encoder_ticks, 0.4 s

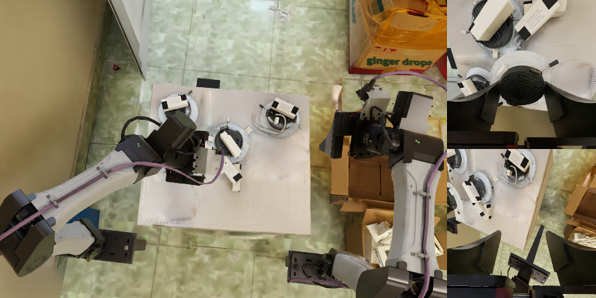R joints -8 82 73 -59 -28 -12, 292 -276 190, 39 42 -82, 24 -90 -35, 84. L joints -40 86 55 -32 15 49, 243 80 93, 18 -48 -86, -98 -1 -20, 77. Camera 31 -28 1037, 25 3 -97, 11 -99 0
1959,2975,2878,1373,1728,1915,84,1589,3023,2679,1682,2217,2601,77

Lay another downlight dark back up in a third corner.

1959,2975,2878,1373,1728,1915,84,1564,2975,2654,1520,2248,2709,35
